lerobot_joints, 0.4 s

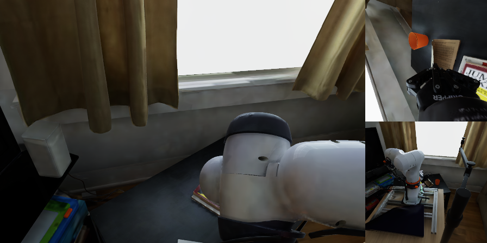R joints 59 93 -35 -120 27 202 -4, 516 -84 101, 48 -55 -68, -37 58 -73, 2. Camera 26 452 863, 73 -32 -60, -36 -93 6
{"j1.pos": 58.8, "j2.pos": 92.5, "j3.pos": -35.3, "j4.pos": -120.4, "j5.pos": 27.3, "j6.pos": 201.7, "j7.pos": -4.5, "grip.pos": 3}

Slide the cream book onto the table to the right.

{"j1.pos": 55.4, "j2.pos": 95.1, "j3.pos": -35.3, "j4.pos": -118.1, "j5.pos": 26.2, "j6.pos": 204.3, "j7.pos": -4.8, "grip.pos": 0}
